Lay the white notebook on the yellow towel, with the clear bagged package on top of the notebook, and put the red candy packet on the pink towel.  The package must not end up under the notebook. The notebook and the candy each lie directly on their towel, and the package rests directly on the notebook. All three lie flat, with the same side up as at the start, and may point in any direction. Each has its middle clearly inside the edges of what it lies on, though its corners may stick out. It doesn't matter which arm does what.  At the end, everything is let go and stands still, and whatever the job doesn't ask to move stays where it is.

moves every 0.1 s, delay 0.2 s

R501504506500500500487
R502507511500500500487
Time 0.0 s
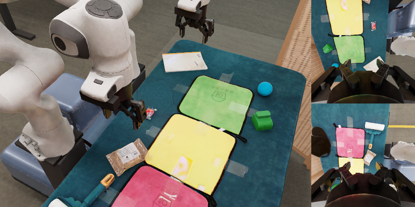C546 R476649371502600498411503546085e369569427 L535652478502600502414501552085e431568536

R505516523500500500491
R507524534
R506525534
R506528537
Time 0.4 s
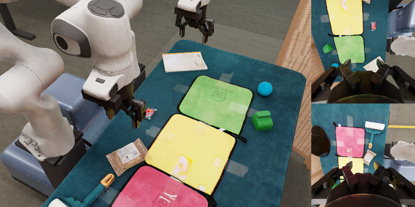C546 R477651374502600498411503545072e369569427 L535652478502600502414501552085e431568536

R505529538
R506530541501501499500
R504526534
R504526534
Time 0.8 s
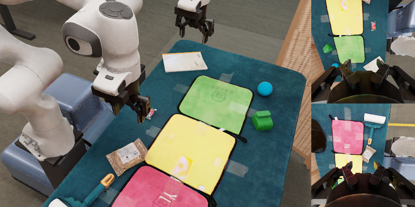C546 R479657384501600498411502545072e368569427 L535652478502600502414501552085e431568536

R505527535
R507530540
R505527533
R505528534
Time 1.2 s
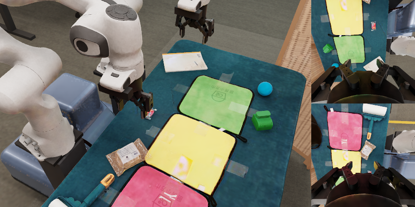C546 R481664394502600498410502544072e368569426 L535652478502600502414501552085e431568536

R506529535501501500500
R507531539
R505526533
R505527534
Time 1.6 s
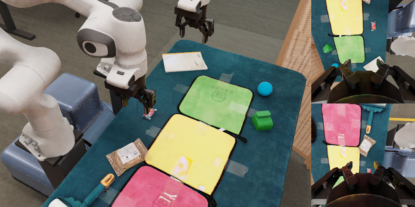C546 R483670404502600498410503544072e371567425 L535652478502600502414501552085e431568536

R506528535
R507531539
R504527533501501501500
R504528534
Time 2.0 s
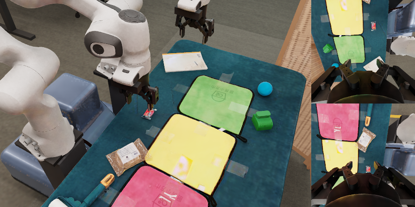C546 R485677414502600498410503543072e375565423 L535652478502600502414501552085e431568536

R505529536
R507531540
R506526535
R507526536
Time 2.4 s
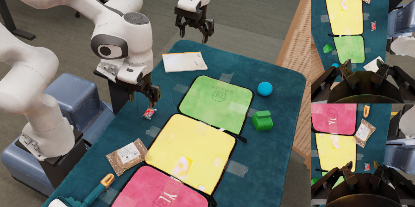C546 R487684423502600498410502543072e382563423 L535652478502600502414501552085e431568536

R509526538
R510528541502501501500
R508525537502501502500
R507523533502501502500
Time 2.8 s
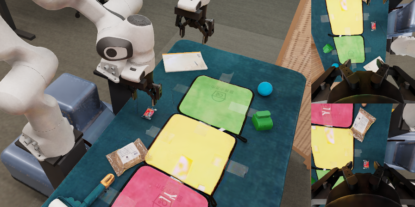C546 R488691433502600497410503543072e391562422 L535652478502600502414501552085e431568536

R508521528
R508518524
R507517520
R506514517
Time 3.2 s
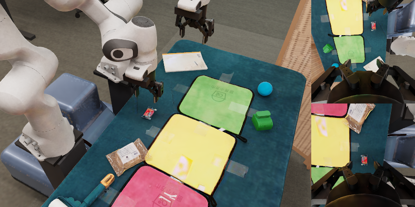C546 R490697442501600499410501543072e400561422 L535652478502600502414501552085e431568536

R505512512
R505510510
R505509508
R505509508
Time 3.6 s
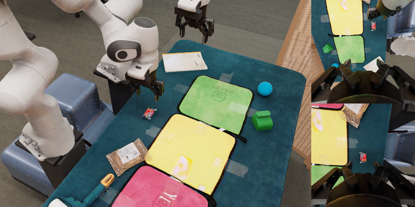C546 R491700447500600500410500543072e406561421 L535652478502600502414501552085e431568536

R504509509
R504509508
R503507506
R503505503
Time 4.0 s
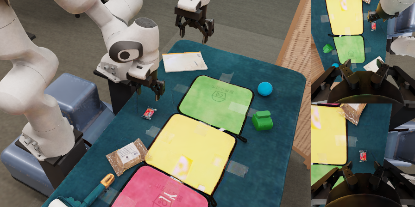C546 R491701449500600499410501543072e409561421 L535652478502600502414501552085e431568536

R503504501
R503503500
R502503500
R502503501
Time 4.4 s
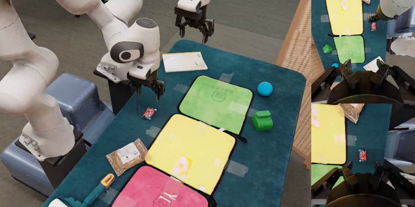C546 R492702450500600500410500543072e411561420 L535652478502600502414501552085e431568536

R501502501
hold
hold
hold
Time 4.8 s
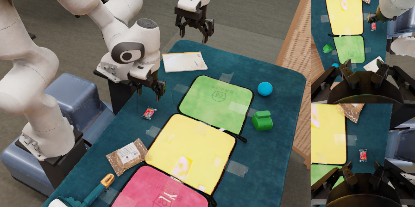C546 R492703451500600499410500544072e412561420 L535652478502600502414501552085e431568536

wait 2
R499508499
R499517498
R498531496
R496540496
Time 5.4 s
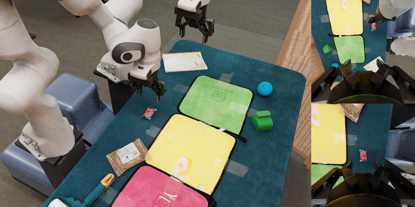C546 R493703451501600499410501544072e414562420 L535652478502600502414501552085e431568536

R495540496
R495537498502500502500
R496532498
R498526498
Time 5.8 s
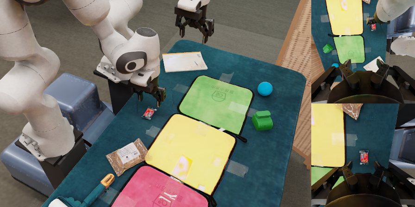C546 R493712450502600498410502543072e424564416 L535652478502600502414501552085e431568536

R499520499
R500516501
R501513501
R501512501
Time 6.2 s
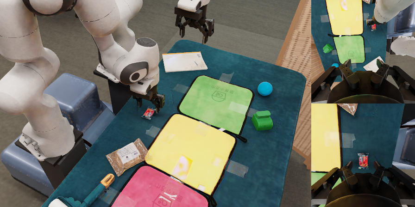C546 R492720449501600499410501543072e433567413 L535652478502600502414501552085e431568536

R501512500
R501510500
R501509499
R501508499
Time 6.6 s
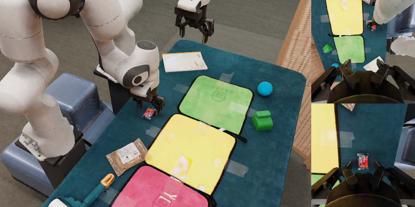C546 R492723449500600500410501543072e437568412 L535652478502600502414501552085e431568536

R501506499
R501505499
R501503499
R501502498
